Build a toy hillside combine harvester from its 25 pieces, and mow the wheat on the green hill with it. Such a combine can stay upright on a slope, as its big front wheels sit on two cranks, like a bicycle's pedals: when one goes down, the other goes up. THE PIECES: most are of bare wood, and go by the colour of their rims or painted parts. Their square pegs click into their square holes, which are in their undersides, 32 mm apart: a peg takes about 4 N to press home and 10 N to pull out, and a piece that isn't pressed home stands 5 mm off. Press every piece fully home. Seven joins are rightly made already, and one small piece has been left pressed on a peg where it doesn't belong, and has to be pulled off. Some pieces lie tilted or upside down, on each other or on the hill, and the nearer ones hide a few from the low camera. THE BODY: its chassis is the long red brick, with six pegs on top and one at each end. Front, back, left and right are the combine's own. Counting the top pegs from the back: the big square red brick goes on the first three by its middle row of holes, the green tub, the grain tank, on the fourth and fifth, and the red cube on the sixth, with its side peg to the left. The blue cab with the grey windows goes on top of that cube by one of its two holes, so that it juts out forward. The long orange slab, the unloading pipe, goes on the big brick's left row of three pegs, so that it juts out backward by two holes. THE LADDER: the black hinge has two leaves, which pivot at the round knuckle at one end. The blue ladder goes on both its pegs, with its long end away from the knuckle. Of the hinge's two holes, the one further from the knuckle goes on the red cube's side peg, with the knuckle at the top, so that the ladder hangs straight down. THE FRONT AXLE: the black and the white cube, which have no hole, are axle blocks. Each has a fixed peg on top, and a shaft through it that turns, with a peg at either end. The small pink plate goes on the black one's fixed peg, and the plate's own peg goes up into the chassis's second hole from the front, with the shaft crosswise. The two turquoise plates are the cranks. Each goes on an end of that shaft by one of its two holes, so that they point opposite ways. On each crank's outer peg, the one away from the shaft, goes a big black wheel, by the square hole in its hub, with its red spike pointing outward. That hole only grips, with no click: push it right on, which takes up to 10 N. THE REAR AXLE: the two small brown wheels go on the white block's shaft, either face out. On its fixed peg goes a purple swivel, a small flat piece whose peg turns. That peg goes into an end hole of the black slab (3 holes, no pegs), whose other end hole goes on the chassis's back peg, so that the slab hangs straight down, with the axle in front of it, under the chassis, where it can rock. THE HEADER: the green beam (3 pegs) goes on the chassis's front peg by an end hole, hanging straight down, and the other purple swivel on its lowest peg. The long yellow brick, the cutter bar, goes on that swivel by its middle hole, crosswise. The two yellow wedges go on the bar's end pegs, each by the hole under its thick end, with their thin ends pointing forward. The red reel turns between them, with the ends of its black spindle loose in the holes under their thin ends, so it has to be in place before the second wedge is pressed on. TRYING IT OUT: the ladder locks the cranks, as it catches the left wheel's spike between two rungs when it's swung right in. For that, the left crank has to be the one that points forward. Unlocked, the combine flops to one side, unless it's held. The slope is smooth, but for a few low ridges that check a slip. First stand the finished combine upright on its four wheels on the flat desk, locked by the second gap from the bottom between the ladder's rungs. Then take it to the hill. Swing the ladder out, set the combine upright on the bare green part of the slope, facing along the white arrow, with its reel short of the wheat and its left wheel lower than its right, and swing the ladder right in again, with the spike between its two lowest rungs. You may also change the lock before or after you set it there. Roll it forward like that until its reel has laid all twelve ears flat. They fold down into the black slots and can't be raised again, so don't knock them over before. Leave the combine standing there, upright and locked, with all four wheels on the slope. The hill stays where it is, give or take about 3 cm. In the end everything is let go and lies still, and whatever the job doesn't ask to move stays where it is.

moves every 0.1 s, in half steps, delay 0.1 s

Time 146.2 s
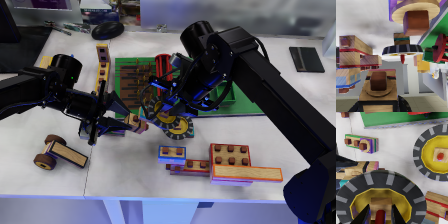C556 R508637346451587504587549498020 L490650347587549498504496600031

R486494499502500506490
R490492499
R492488501
R494488502
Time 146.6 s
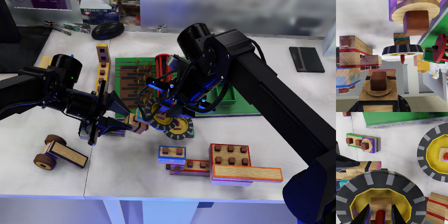C556 R506638346451587504587549498020 L490650347587549498504496600031

R494488502
R494488500
R494488500
R496490500
R498496500
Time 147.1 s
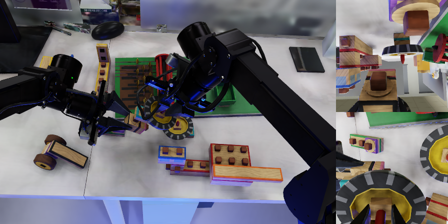C556 R506637346449586505586551499020 L490650347587549498504496600031

hold
hold
R498502498496500500490
R496504496494502498490
R494510494492502499490
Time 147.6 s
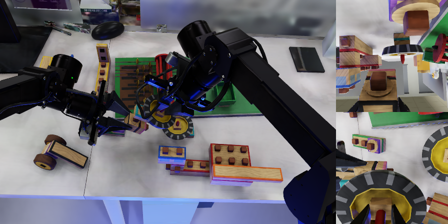C556 R505636346449586505586552499020 L490650347587549498504496600031

R496520494490502497490
R498518496492500497490
R500514498494500496490
R498516496
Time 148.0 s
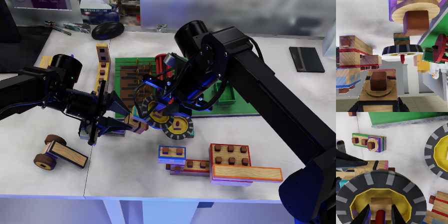C556 R504637346449586503586551496020 L490650347587549498504496600031

R496520496
R496520498
R496520500
R498516500
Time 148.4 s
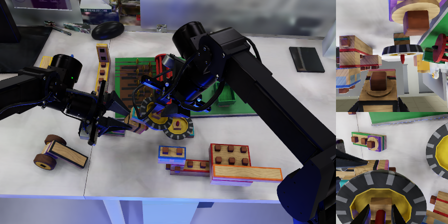C556 R504637345449586502586551496020 L490650347587549498504496600031

R500514500
R502514500
R502514500
R502512500
R502510500
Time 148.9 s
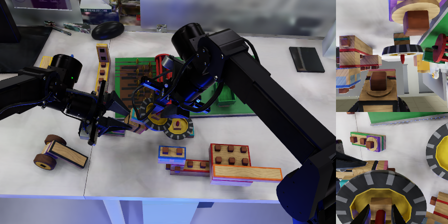C556 R503638345449586502586551496020 L490650347587549498504496600031

R502506500
R502506500
R502504500
hold
hold
L502496500
hold
hold
hold
L502496500
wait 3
R502500500
R506500500
R508502499
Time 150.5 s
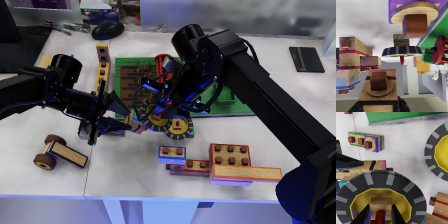C556 R504639345450587501586550495020 L490650347587550498504496600031

R508502499
R508500499 L498504502
R508498499 L496504502
R506496502 L496502502
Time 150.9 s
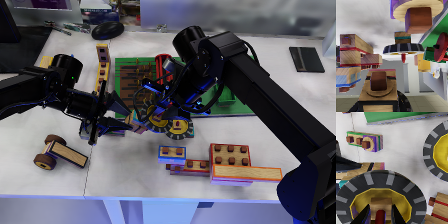C556 R504640345449586501586551495020 L491649347587549498505497600031

R504496504 L496502502
R504496500 L498502502
R502500496 L498504500
R500500498 L496504500
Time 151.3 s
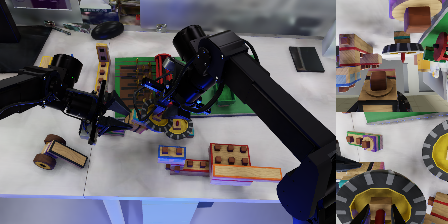C556 R504640345449586501586551495020 L491649347587549498505496600031

R500500500
hold
hold
hold
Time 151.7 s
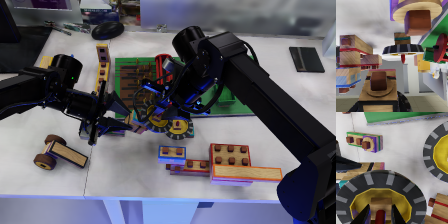C556 R504640345450586501586550495020 L490650347587549498504497600031

hold
R496508500 L502498500
R492518501 L504494500500500498490
R492528499496500498490 L510482497501504492490
R494532496494498496490 L516468495503506488490
R496532494494498494490 L520462493503508484490
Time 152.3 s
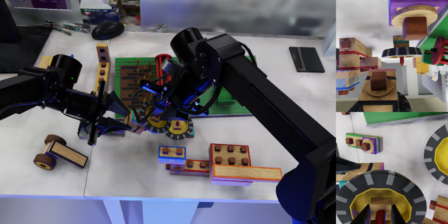C556 R503642346449586501586551495020 L490650347586551499503497600031

R500526494496498494490 L520462493503508484490
R499522492496498494490 L520460493503508482490
R502520494496498496490 L520462493505508482490
R502520494496498496490 L520462493505508482490
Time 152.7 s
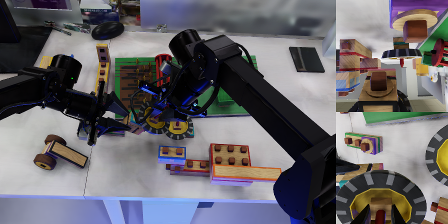C556 R502643346449586501586551495020 L490651347586551499503497600031

R502512494 L516468495503506486490
R504506496498500496490 L514474495503506488490
R504500496500500498490 L510480495501504490490
R504496496 L508484498501504492490
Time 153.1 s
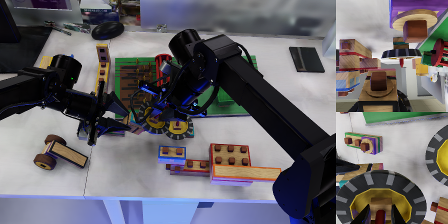C556 R502643346449586500586551495020 L490651347586551499503497600031

R504492498502500500490 L506490498502504494490
R506488498 L504496498500502496490
R504488498 L504494498
R504490498 L504494500
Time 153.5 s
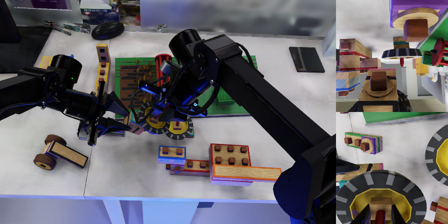C556 R503643346450586500586550495020 L490651347586551499503497600031

R504490498 L504494500
R504492500 L504496500
R504492500 L504496498
R504492500 L504496498
R504492498 L504496498
R502496500
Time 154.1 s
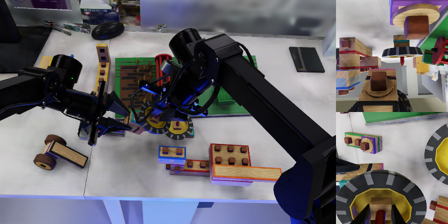C556 R503642345450587501587550495020 L490650347587550499503497600031

hold
hold
hold
R500500500500500500514
R500498500500500500514
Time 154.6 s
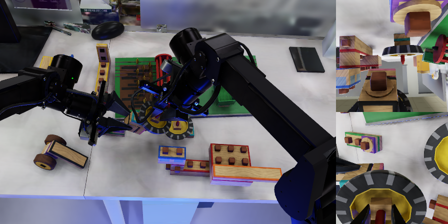C556 R503642345450587501587550495020 L490650347587550498504497600031

R506490500500500500512
R506476502
R516460507504500504500
R527450510506500504500
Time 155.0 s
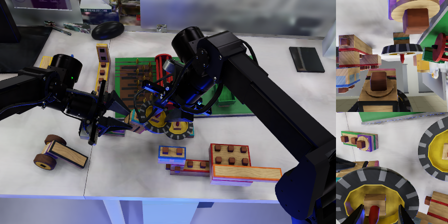C556 R505640345452588500588548495033 L490649347587549499504496600031

R540468534518498497515
R549490553528498492515
R559520576537498486526
R566534592545496483518
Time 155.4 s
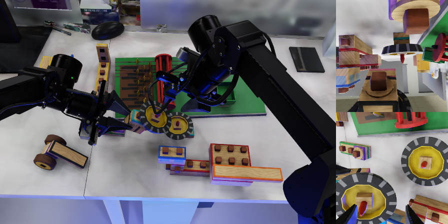C556 R514637351456589509590544500050 L490649347587549499504496600031

R572536598549498479519
R576532597551498477511
R584524591551500475506
R588520587550500471500
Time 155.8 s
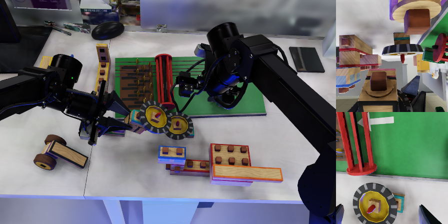C556 R530647366470590532596528510073 L490649347587549498504496600031

R591514578546502469500
R591510570544502469500
R570502554535502478500
R549494541525502484500
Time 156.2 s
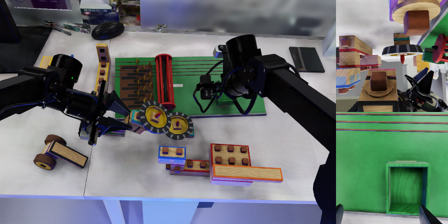C556 R548653376489585552599505512073 L490650347587550499504496600031

R518486527518500493500
R499484516512498499500
R493486512508498501500
R493488510506500504500
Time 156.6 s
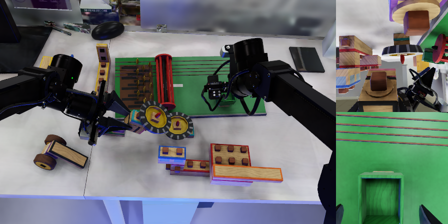C556 R552653379494581558599498513073 L490650347587550499504496600031

R493488508506500504500
R493488508506500504500
R494490506
R496494504
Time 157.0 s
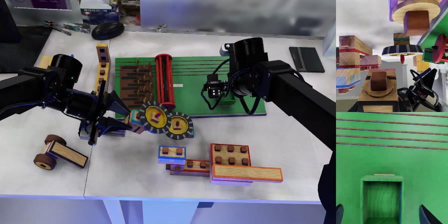C556 R552652380493580559599499513073 L490650347587550499504496600031

R498496502
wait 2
R500510502
R498520502
R498534502
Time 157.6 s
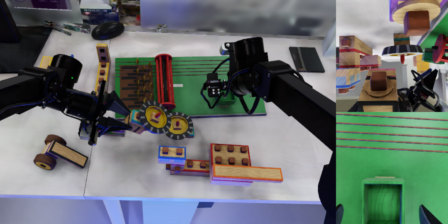C556 R552652381493579561599499513073 L490650347587550499504496600031

R498542504496500500500
R498544504
R500532500
R500526502
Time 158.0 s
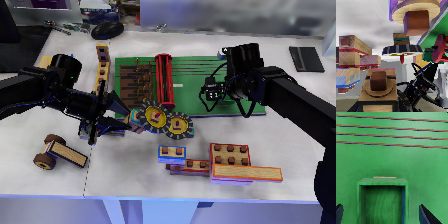C556 R551657381493580560599499513073 L490650347587550499504496600031

R500526504
R498530502
R498530502
R500522502
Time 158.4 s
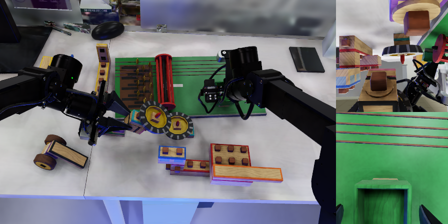C556 R551660382493579560599499513073 L490650347587550499504496600031

R500524502
R500524502
R500522500
R500518498
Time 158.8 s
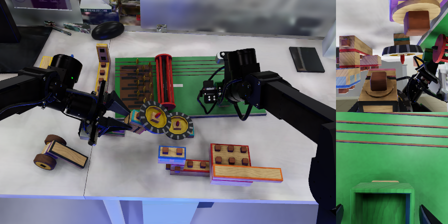C556 R551662383493579560599499513073 L490650347587550499504496600031

R500514498
R500514498498500498460
R500514498496500498460
R502514498496500500460
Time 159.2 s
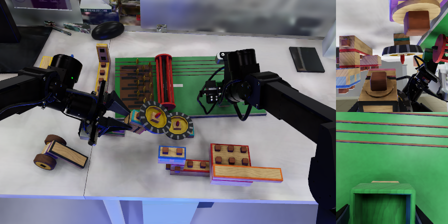C556 R551662383493579561599499513056 L490650347587550499504496600031

R502514496496500500460
R500512496498500500460
R500512496498500500460
R500510498
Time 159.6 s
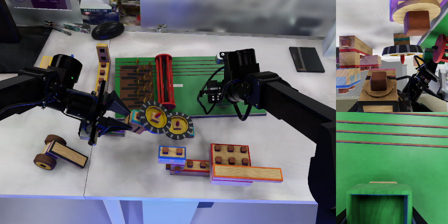C556 R551662383493579561599499512052 L490650347587550499504496600031

R500510498
R500510496
R500510496
R502510498
R502510498
R500510496
R500510496
R500500496
R502490494
R495476482494492496490
R488460471492484495490
R475452451489464489490
R462446440489450487490
R455454425487436485490
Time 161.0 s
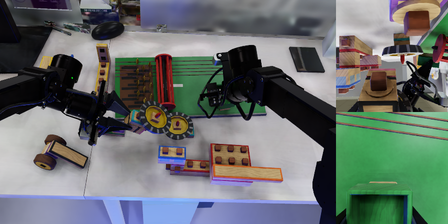C556 R549658377490584554597496525052 L490650347587550499504496600031

R455460415485430483490
R458460406487426485490
R460462400487426487490
R462458398487426491490
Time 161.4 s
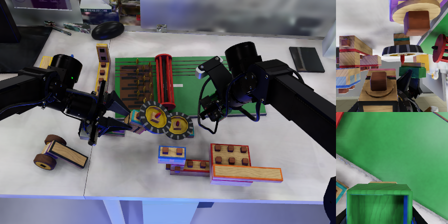C556 R541652362478590538577492563052 L490650347587550499504496600031

R463460394488424493490
R467458388490424497490
R471454386492424501490
R473462393492430502490
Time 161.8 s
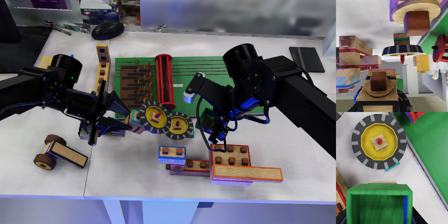C556 R534645343468593519541495591052 L490650347587550499504496600031

R476472399492436504490
R479492425494454504490
R483506449494468504490
R486514475498484504490
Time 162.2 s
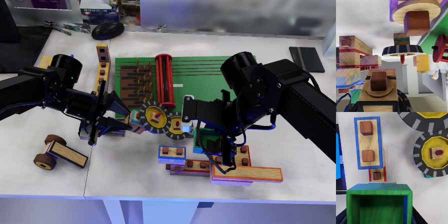C556 R530642329463593504508499600052 L490650347587550499504496600031

R489512487498492504490
R492504495
R494494496
R496494494
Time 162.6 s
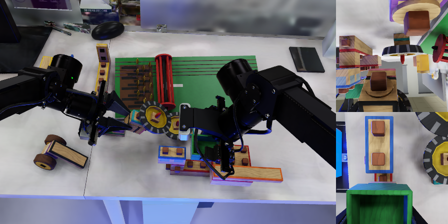C556 R529645327462593502504500600052 L490650347587550499504496600031

R496496492
R496496492
R496494492
R498494494
R500496496
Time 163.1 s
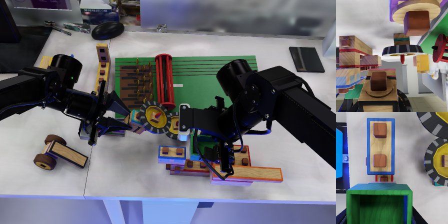C556 R529645327461592501503501600052 L490650347587550499504496600031

R500496496
hold
hold
hold
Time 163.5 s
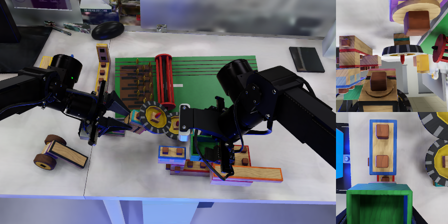C556 R529644326461592501503501600052 L490650347587550499504496600031

hold
R498504500
R496508500
R492510501498500500490
R488510503
R488510505
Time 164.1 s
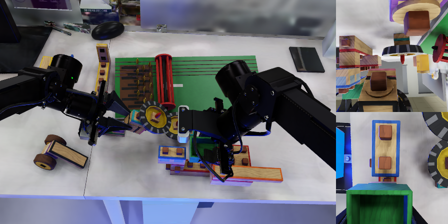C556 R528645325461592500502501600052 L490650347587550499504496600031

R490506505
R494508506
R496510506
R498518506
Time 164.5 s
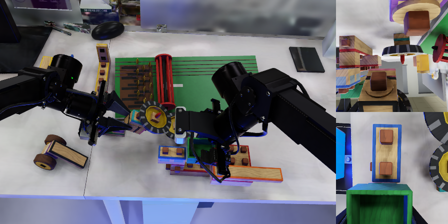C556 R527646325461592499502502600052 L490650347587550499504496600031

R498522504
R498524504
R498522504
R498518504
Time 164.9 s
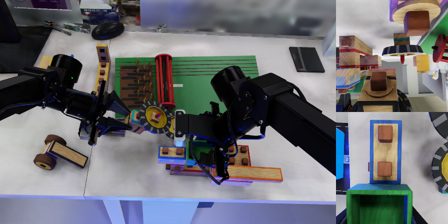C556 R527649325461592499502501600052 L490650347587550499504496600031

R498516504
R498518504
R498518504
R498516504
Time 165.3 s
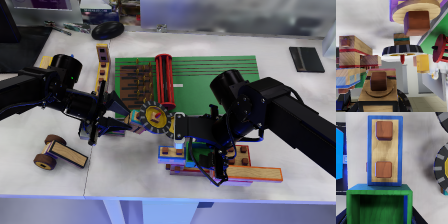C556 R527651325461592500502501600052 L490650347587550499504496600031

R498514504
R498510504
R498508504
R498506504
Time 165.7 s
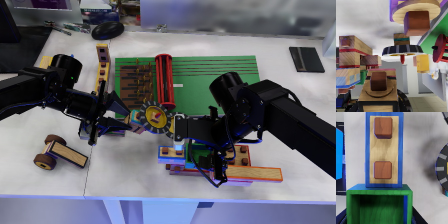C556 R527652326461592500502501600052 L490650347587550499504496600031

R498506504
R498506504
R498506504
R498504504
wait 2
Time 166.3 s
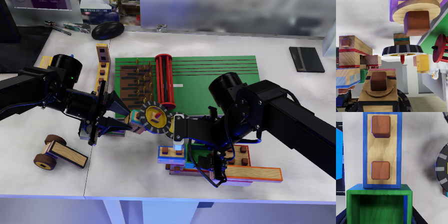C556 R527653326461592499502502600052 L490650347587550499504496600031

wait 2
R500504502
R500506502498500502490
R500512500
R500516498498498504490
